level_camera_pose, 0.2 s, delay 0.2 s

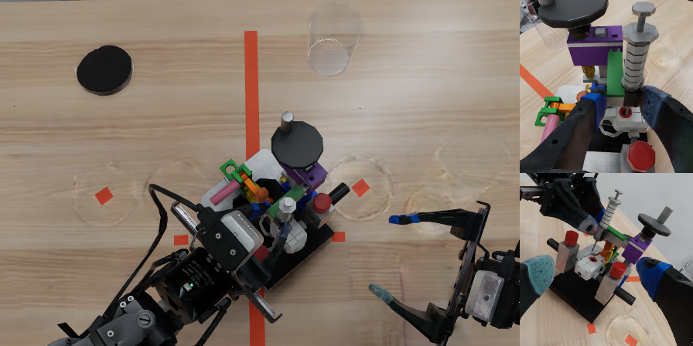R 135 640 113, -95 1 31, 29 -33 90, 70. L 19 664 158, 69 32 65, 67 4 -74, 26. Camera 816, 0 95 30, 100 0 0
R534660278405501531529467590070 L505666289569532565567504426026

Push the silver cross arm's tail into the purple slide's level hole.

R534660278405501531529467590071 L505665290570531564567504425000
